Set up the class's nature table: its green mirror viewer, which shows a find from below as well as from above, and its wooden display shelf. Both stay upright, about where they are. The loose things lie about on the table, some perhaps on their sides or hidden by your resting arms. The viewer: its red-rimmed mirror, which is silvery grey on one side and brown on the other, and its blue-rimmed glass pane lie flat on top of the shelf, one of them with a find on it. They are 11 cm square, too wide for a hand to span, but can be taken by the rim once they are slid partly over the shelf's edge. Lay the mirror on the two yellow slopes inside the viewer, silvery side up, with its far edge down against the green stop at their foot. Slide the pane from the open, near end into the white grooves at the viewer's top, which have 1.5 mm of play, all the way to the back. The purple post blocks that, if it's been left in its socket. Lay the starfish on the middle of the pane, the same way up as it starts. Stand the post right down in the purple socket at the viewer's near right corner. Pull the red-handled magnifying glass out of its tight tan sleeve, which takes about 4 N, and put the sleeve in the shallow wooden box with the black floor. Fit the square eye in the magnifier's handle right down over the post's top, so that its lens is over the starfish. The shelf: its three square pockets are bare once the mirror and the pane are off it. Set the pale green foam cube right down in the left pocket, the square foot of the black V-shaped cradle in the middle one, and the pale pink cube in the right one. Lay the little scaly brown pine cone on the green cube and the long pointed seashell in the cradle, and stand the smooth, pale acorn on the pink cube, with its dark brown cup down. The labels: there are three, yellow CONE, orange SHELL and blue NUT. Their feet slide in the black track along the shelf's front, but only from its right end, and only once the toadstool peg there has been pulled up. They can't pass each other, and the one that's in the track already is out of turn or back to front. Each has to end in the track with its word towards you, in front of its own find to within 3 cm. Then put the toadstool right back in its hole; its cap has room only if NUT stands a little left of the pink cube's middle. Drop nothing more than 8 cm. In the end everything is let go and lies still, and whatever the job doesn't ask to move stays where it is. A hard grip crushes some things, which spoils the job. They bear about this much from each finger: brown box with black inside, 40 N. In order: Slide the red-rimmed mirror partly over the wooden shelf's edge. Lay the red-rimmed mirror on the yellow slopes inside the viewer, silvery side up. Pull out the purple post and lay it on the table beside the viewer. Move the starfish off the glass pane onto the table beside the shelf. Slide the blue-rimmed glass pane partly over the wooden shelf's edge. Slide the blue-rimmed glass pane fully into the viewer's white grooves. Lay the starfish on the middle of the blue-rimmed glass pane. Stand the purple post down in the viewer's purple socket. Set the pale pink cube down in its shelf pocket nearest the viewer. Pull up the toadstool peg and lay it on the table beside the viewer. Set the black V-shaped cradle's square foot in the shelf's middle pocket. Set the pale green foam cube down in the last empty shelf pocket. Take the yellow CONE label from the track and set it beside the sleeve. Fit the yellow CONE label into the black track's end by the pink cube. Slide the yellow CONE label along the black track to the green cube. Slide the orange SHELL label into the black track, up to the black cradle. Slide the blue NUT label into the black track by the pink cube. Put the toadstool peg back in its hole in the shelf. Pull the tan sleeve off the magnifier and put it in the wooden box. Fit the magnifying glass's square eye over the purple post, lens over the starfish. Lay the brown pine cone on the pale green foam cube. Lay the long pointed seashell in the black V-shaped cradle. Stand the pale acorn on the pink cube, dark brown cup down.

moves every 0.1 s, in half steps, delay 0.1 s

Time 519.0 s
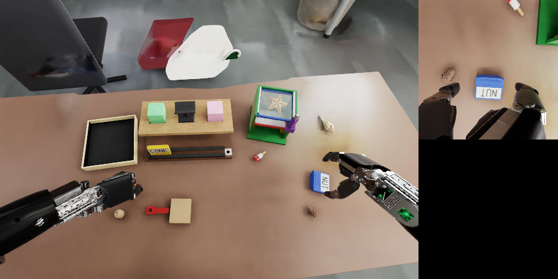C562 R582643296475596513516490598084e614587219 L437658293492587549599500516065e386596235

hold
L500500500500500500460
L500500500500500500460
L500500500500500500460
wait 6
L500476500
L500450500
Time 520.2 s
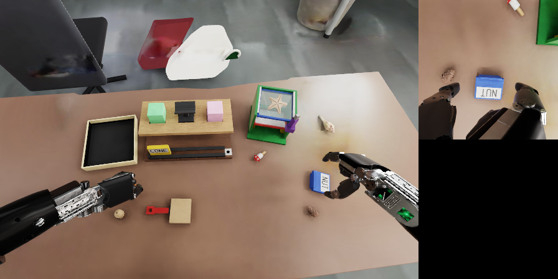C562 R582643296475596513516490598084e614587219 L437658292492587549599500516065e386596236

L531446518502502500490
L564456531500504500490
L598468539500508496490
L609476546502508496490
L615482546500508498490
